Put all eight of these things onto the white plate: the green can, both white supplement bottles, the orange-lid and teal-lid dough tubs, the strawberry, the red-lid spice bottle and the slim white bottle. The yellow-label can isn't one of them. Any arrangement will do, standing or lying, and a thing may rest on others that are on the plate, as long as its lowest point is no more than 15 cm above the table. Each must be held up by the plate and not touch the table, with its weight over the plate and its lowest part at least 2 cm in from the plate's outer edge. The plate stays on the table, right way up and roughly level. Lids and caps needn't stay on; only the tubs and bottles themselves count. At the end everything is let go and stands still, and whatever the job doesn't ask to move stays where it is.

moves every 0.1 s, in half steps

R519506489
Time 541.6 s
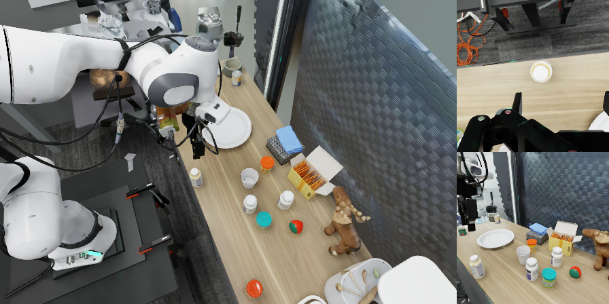C559 R471670355484598485470509595088e386563305

R539512480
R566518465501494497500
R588522457503488497500
R591522458504484494500
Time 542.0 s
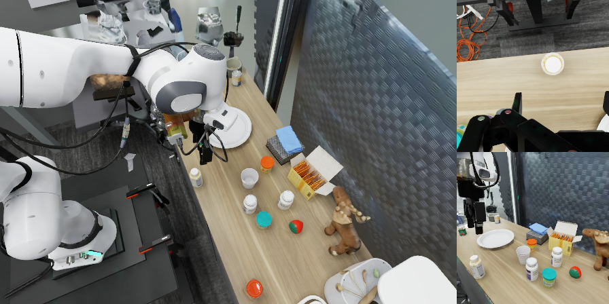C559 R477672350485598486468509594088e389563305

R594524457504480494500
R594524457504478494500
R591522458504476494500
R593522457504474494500
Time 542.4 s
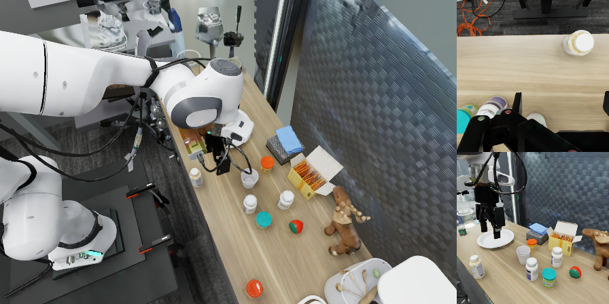C559 R489676343488598487460508591088e396564306

R594524457506470493500
R593522457506470493500
R594524455506470495487
R595524454506468495487
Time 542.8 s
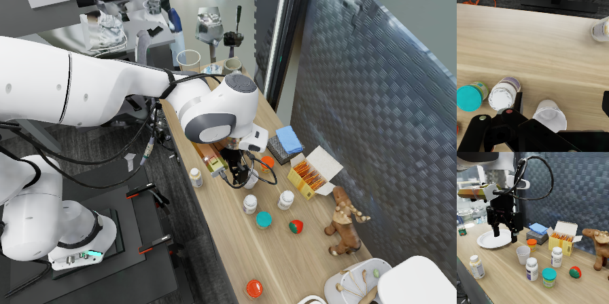C559 R500680337492599489447505585081e402565307

R594522455506468493489
R596524456506468493500
R598524455506466493500
R594522457506468495500
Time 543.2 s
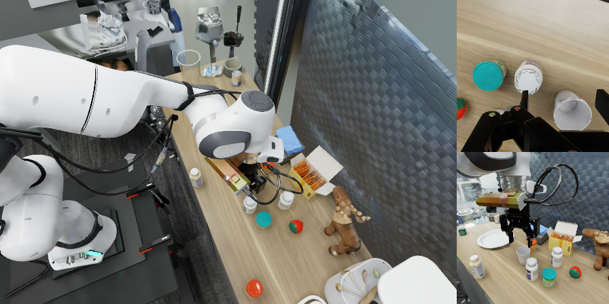C559 R512684329496600491435504576075e410567307

R596524456506468495500
R597524458509468496500
R594524461509470496500
R595526463510472498500
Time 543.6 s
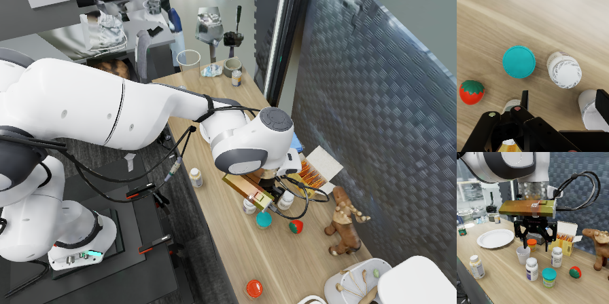C559 R523687322498600493424503565075e418570306

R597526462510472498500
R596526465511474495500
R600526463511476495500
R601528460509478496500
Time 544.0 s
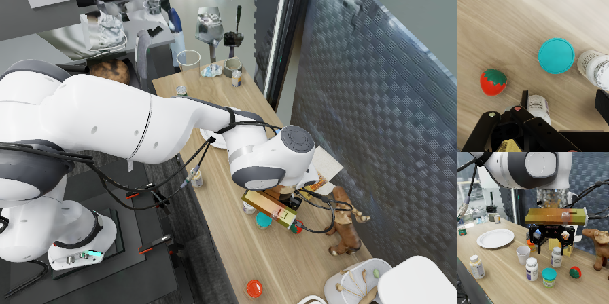C559 R534691315499600496417502555075e427575305

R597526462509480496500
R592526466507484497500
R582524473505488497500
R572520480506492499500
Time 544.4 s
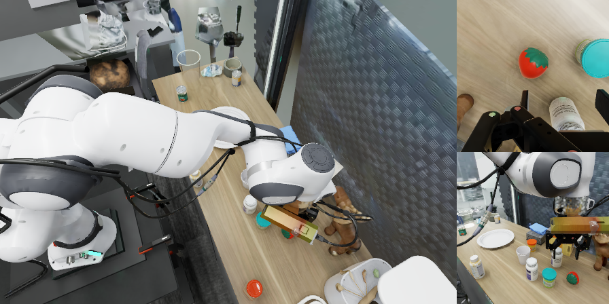C559 R545695309501600498413502549075e435581304

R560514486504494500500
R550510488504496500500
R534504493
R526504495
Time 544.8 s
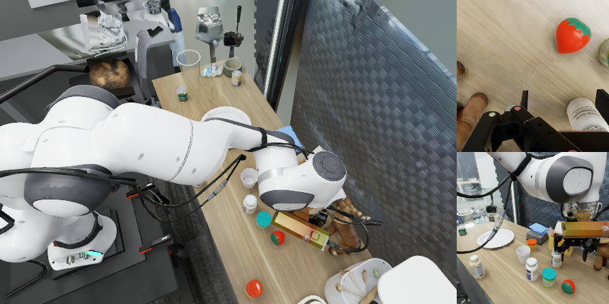C559 R551698307502600498412503548075e440585303

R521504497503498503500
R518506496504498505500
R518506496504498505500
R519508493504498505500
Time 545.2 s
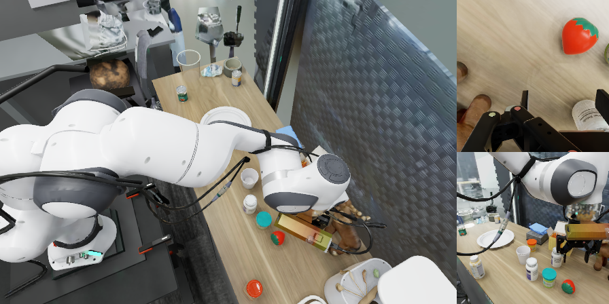C559 R553700306501600498412502548075e442587303

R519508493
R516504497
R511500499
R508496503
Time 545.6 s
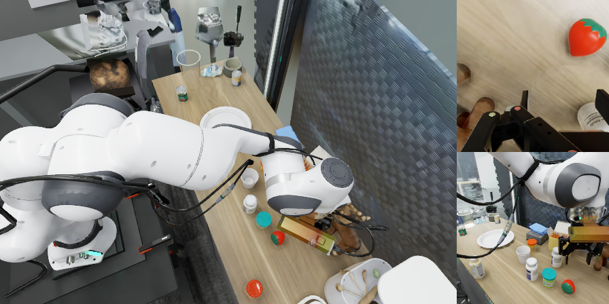C559 R555701305500600498412501548075e444589303

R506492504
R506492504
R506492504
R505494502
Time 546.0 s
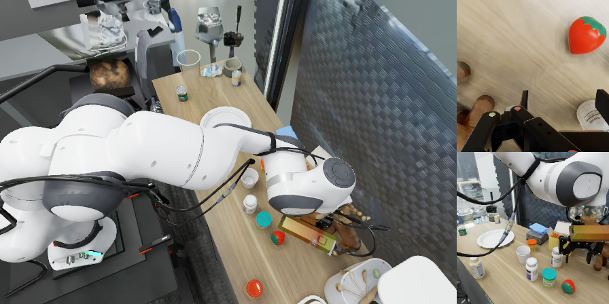C559 R555700305500600499412500547075e444589303

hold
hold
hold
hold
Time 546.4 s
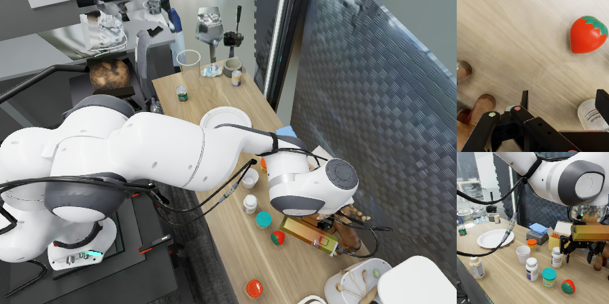C559 R555700305499600500412500547075e444590303

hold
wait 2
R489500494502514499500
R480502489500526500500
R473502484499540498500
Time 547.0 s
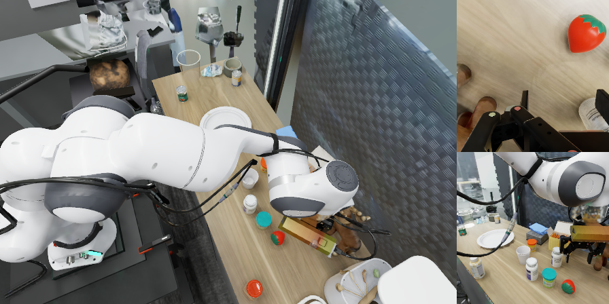C559 R555701305499600501415499552075e444590302

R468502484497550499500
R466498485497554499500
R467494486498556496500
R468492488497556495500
